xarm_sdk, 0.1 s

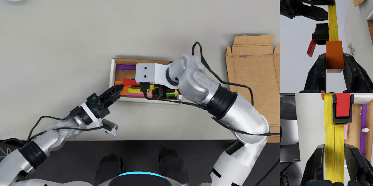R 294 -26 201, 2 40 -92, 100 -1 2, 26. L 292 64 191, 64 -76 2, 1 -1 -100, 19. Camera 60 6 938, 28 1 -96, 3 -100 0
right.set_servo_cartesian([294.4, -25.9, 200.5, 179.0, -23.4, 90.0])
right.set_gripper_position(262)
left.set_servo_cartesian([291.5, 63.8, 190.9, -89.1, 0.0, -139.8])
left.set_gripper_position(193)

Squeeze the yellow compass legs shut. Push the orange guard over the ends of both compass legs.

right.set_servo_cartesian([291.7, -20.9, 200.8, 178.9, -23.8, 91.6])
right.set_gripper_position(0)
left.set_servo_cartesian([286.8, 64.1, 191.4, -88.9, -0.5, -140.7])
left.set_gripper_position(0)
